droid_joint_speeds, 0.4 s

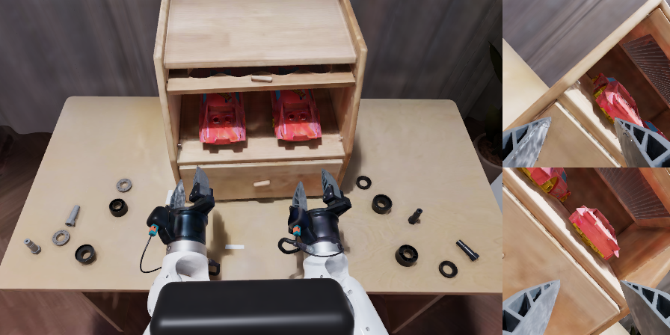R joints -113 -80 75 -114 -44 12 -10, 452 -148 159, 100 4 -4, 6 -67 74, 59. L joints 115 -97 -77 -113 -36 -7 7, 454 111 173, 100 2 -2, 2 -66 75, 59. Camera -4 2 853, 58 -2 -81, -2 -100 1

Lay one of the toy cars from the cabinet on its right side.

[0.03, 0.08, -0.06, -0.02, -0.24, 0.12, 0.03, 0.33, -0.04, 0.08, 0.14, 0.01, -0.27, -0.17, 0.10, 0.33]
